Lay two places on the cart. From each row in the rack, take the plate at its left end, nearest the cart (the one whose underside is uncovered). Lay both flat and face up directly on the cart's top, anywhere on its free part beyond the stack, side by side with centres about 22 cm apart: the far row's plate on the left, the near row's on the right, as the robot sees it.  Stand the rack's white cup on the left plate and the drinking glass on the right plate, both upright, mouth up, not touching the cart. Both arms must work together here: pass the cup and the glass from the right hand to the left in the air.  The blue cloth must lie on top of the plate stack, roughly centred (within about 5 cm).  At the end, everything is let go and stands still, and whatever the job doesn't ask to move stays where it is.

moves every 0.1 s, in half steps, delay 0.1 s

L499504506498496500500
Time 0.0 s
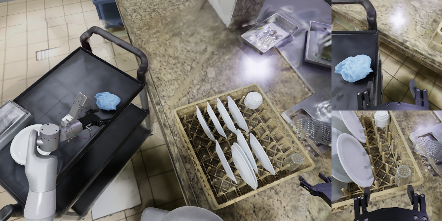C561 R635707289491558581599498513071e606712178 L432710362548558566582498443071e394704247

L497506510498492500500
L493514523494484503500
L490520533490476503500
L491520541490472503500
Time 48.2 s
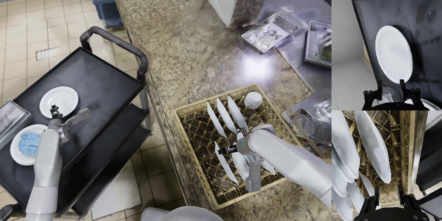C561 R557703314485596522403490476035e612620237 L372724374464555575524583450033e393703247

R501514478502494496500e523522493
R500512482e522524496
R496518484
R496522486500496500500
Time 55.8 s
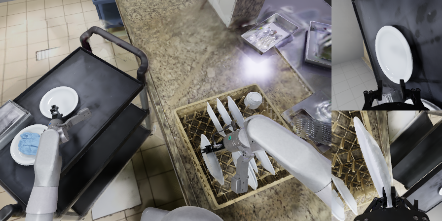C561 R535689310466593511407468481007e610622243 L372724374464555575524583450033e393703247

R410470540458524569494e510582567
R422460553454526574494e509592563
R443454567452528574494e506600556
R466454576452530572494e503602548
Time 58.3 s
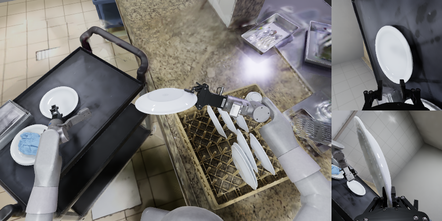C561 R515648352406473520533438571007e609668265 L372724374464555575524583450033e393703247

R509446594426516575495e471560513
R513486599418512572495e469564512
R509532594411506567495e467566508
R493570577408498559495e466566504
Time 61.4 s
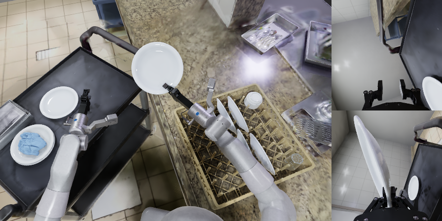C561 R499675374429495570515596523007e592701266 L421699384504517598481597484033e396708246

L681422445535550508500e512516497
L721398406546564511500e515520494
L716406385541564507500e515520494
L628444419525540503500e510512497
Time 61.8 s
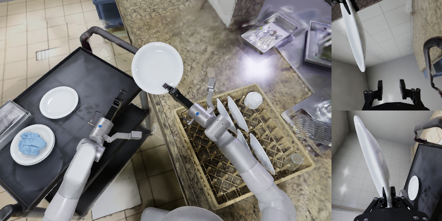C561 R499675374429495570515596523007e592701266 L463680370545491589475594523033e399711245

L550480464510516501500e504504500
L511494491
hold
hold
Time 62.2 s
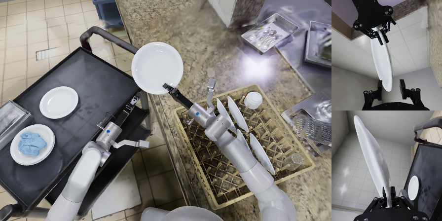C561 R499675374429495570515596523007e592701266 L474675363555485582477592533033e400713245

hold
L505498509
L506496519500502498500
L510490537498502496500
L517488544
L514490531500502498500
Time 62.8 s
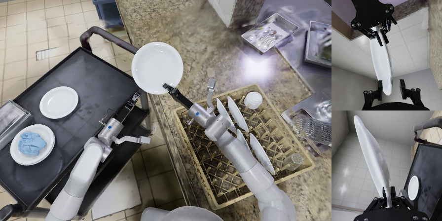C561 R499675374429495570515596523007e592701266 L476674368556485581479593532033e402713249

L513492525
L515494524
L515494524
L512494521
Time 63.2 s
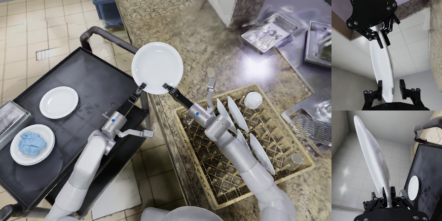C561 R499675374429495570515596523007e592701266 L479673373556484581480593532033e404713256

L510496517
L508496513
L506498513
L508498513
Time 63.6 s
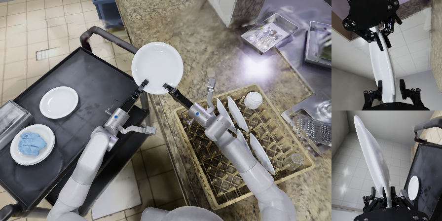C561 R499675374429495570515596523007e592701266 L481672376556484581480593532033e406714260

L508498513
L507498511
L503500508
hold
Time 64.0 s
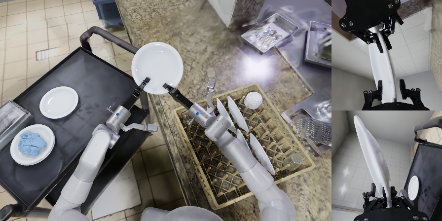C561 R499675374429495570515596523007e592701266 L483672378556484581480593532033e408714262

L500500502500500500466
L500500500500500500466
L500500500500500500478
R502506502 L502496498500502500492
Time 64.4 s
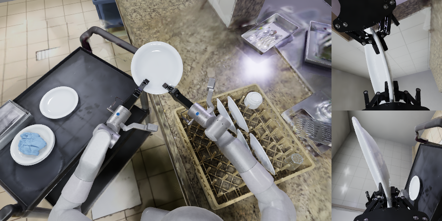C561 R498674374428494570514596523007e592701266 L483673378556485581480593531008e408714262

R502506502 L502496498500502500492
R502506502 L500496498502500500492
R502504502 L500496498
R502504502 L500496498
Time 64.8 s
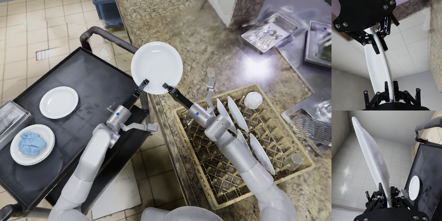C561 R498675374428494570515596523007e592701266 L483673378556485581480593531008e408714262

R502504502 L502496498
R502504502 L500496498
R500504502 L500496500
R502504502
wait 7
R500504502500500498540
R500504502500500498540
R498500498500500500540
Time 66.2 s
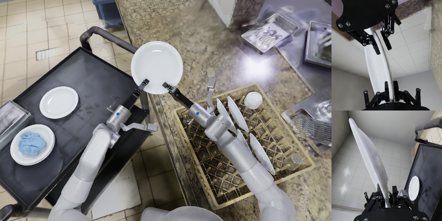C561 R499675375429495570515596523024e592701266 L483672378556484581480593532008e408714262

R493494495502498500538 L498506502
R493494495502498500525 L498508502
R496496496500498500513 L498506502
R498496498 L498506500
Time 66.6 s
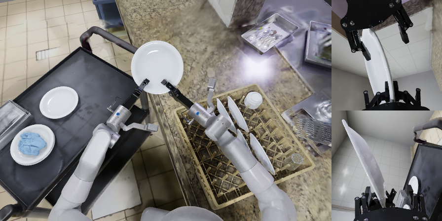C561 R499676375429495570515596523069e592701266 L483672378557484581480593532007e408714262

R498496498
hold
hold
hold
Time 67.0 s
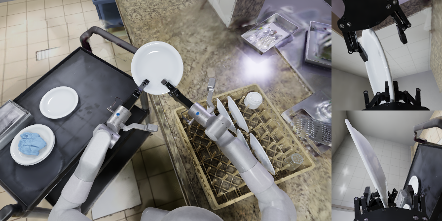C561 R499675374429495570515596523070e592701266 L483672378556484581480593532007e408714262

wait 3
L491496509
L482494518
L462492535498500500493
L449490544498498500493
L457490533
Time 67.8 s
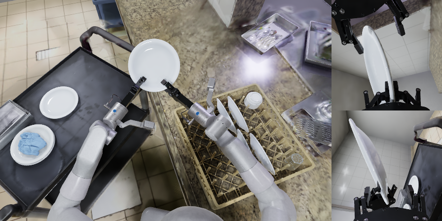C561 R499675374428495570515596523070e592701266 L478672382557485581480593531007e407713264

L458510521492492497493
L448530518485486496493
L451530516488486497493
L455536509486486498493
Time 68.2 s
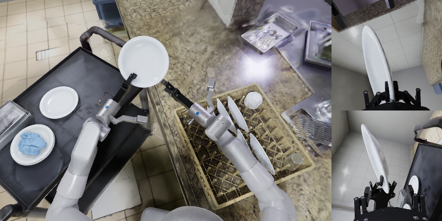C561 R499675374428495570515596523070e592701266 L469674387550489586480595524007e406711263

L449544508481482496493
L452544505481482496493
L454542503481484496493
L448546504481482496493
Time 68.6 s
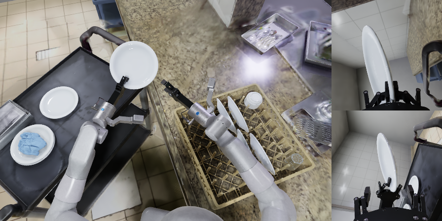C561 R499675374428495570515596523070e592701266 L459683389539499592481598509007e405712260

L450542506484482498493
L452544505481482496493
L450546504479482496493
L454542503483484496493
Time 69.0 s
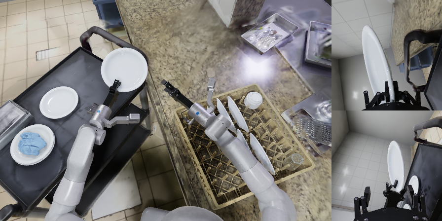C561 R499675374428495570515596523070e592701266 L449692390527512596483598493007e404713258

L452542505483484496493
L447548508479480496493
L450544506481482496493
L452540505483482496493
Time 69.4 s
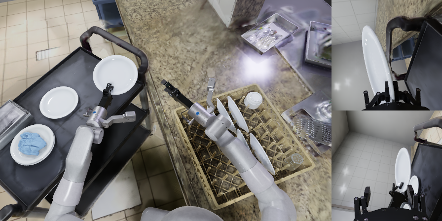C561 R499675374428495570515596523070e592701266 L438702391515524596488597478007e404713257

L446546506481480496493
L453542507481482496493
L455542507481484496493
L449544508481482496493
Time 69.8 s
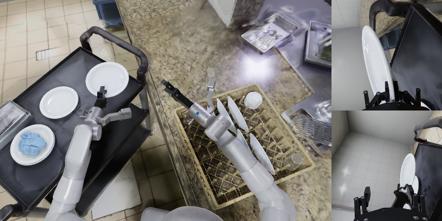C561 R499675374428495570515596523070e592701266 L428711392503536593495593464007e405713259

L453542507483484496493
L457544507484484498493
L457554507484484498493
L468542506488488497493
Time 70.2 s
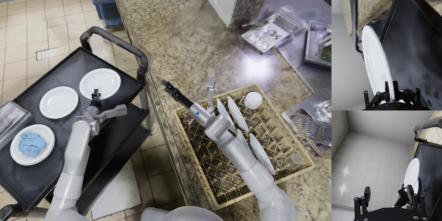C561 R499675374428495570515596523070e592701266 L419720393493548588503588452007e406712261

L478544502492492499493
L480548504492492499493
L486542502494494499493
L494534501
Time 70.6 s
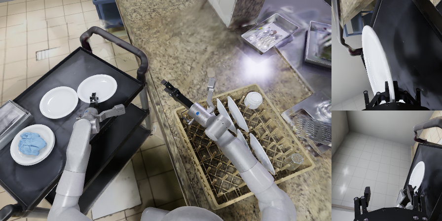C561 R499675374428495570515596523070e592701266 L414729393488554583508584447007e407713263

L496534502
L498540500
L500530500
L500524500
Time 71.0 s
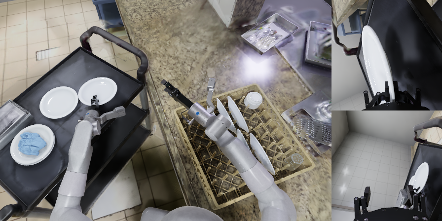C561 R499675374428495570515596523070e592701266 L413735394488554583508584447007e408715262

L500520500
L500518500
L500518500
L500518500
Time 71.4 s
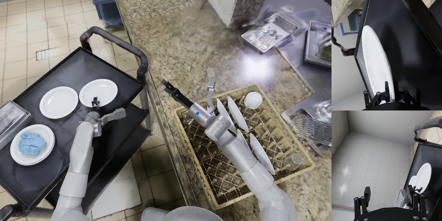C561 R499675374428495570515596523070e592701266 L413739393488554583509584447007e409715261

L502516500
L502514500
L500508502
L500504502
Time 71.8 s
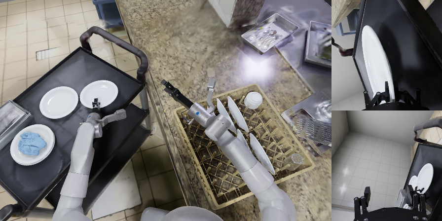C561 R499675374428495570515596523070e592701266 L413741393487554583509584447007e410716261

hold
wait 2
L500500500500500500507
hold
hold
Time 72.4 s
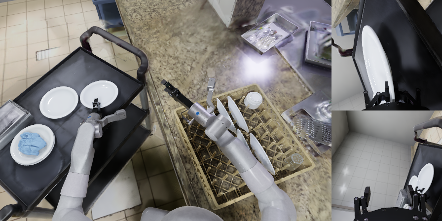C561 R499675374428495570515596523070e592701266 L413742393488554583508584447007e410716261

hold
hold
L500500500500500500514
L500500500500500500507
hold
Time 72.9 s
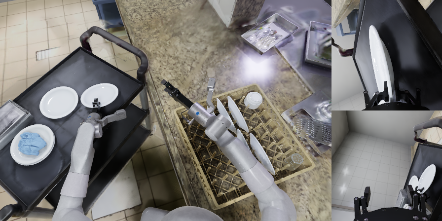C561 R499675374428495570515596523070e592701266 L413742394488554583508584447014e410716261

hold
hold
hold
hold
L500502500498500500512
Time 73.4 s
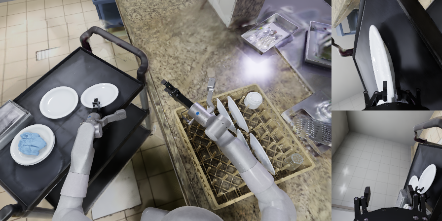C561 R499675374428495570515596523070e592701266 L413742394488554583508584447015e410716261

L500502500498500500511
L500500500500500500508
hold
hold
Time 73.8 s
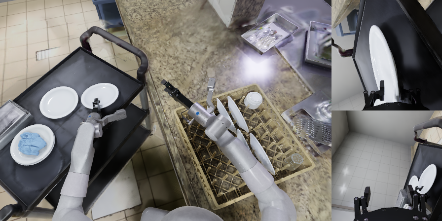C561 R499675374428495570515596523070e592701266 L413742394488554583508584446026e410716261

hold
hold
L501500494500500500507
L501500488500500500507
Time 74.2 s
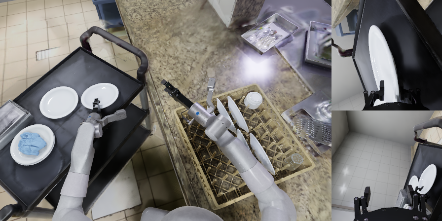C561 R499675374428495570515596523070e592701266 L413742393488554583508584446027e409716260

L503500477500500500505
L505500469
L506500465
L504502465
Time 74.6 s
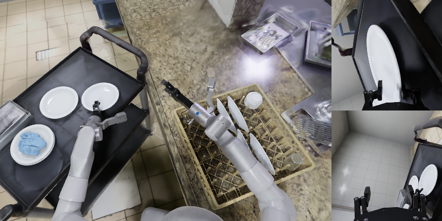C561 R499675374428495570515596523070e592701266 L414741389488554583508584447033e408717257

L504488467
L504474467
L503446471
L503432473
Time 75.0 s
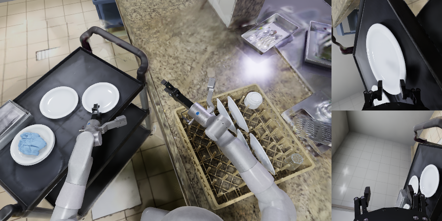C561 R499675374428495570515596523070e592701266 L415737383488554583508584447033e405716252

L504426479
L504434479
L503464488
L502490496
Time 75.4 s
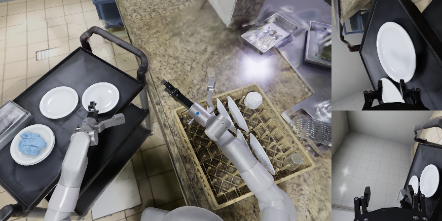C561 R499675374428495570515596523070e592701266 L415724379487554583508584447033e402712251

L502504498
L502504498
L502504498
hold
hold
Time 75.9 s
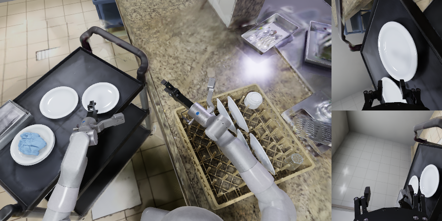C561 R499675374428495570515596523070e592700266 L415723378487554583508584447033e401712252

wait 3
R507512507501502494500e502496502
R524546532499506476500e507482507
R560590564497512452500e514462515
R613616592494520432500e520444520
R677622607493528418500e527428521
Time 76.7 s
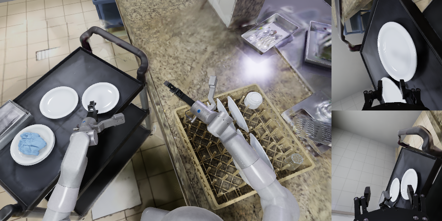C561 R506688382433513573539590520070e594696268 L415724378488554583508584447033e401712251

R744608609492536408500e528418519
R805574598489544405500e528412515
R700526556494530444500e517444508
R713496536494532448500e515446504
